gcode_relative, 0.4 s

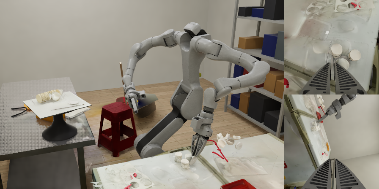R 419 92 187, 19 97 -13, 28 7 96, 12. L 226 512 74, 31 11 -94, 35 -94 0, 12. Camera 956 1687 911, -32 -88 -34, -94 34 0

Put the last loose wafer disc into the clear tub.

T1 G91 G1 X-0.3 Y0.0 Z0.0 A0.0 B0.0 C0.0 S14.2
T2 G91 G1 X-0.4 Y0.3 Z45.7 A0.0 B-0.1 C0.1 S13.4
